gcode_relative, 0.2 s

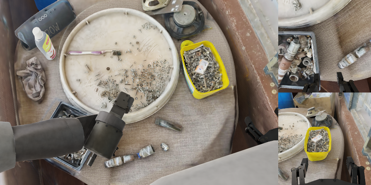R 212 -267 222, 95 1 -31, 1 -100 0, 72. L 275 140 99, 10 11 -99, -66 -74 -15, 34. Camera 124 73 915, 32 -9 -94, -28 -96 0

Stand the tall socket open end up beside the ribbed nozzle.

T2 G91 G1 X4.3 Y17.9 Z-0.1 A-0.2 B0.0 C1.3 S32.7
